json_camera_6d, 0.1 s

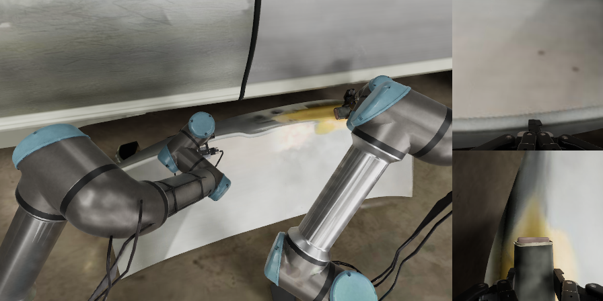R 506 -163 1306, 1 14 99, 21 97 -14, 48. L -115 -36 1188, -16 12 98, -96 21 -18, 0. Camera 1432, 8 -41 -91
{"right": {"position": [0.506, -0.163, 1.306], "rotation": [0.978, -0.206, 0.022, 0.207, 0.968, -0.143], "gripper": 0.048}, "left": {"position": [-0.115, -0.036, 1.188], "rotation": [0.230, 0.969, -0.085, -0.960, 0.212, -0.180], "gripper": 0.000}}

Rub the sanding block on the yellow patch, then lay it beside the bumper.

{"right": {"position": [0.493, -0.163, 1.300], "rotation": [0.978, -0.207, 0.019, 0.208, 0.968, -0.140], "gripper": 0.008}, "left": {"position": [-0.116, -0.034, 1.190], "rotation": [0.230, 0.969, -0.087, -0.960, 0.211, -0.183], "gripper": 0.000}}
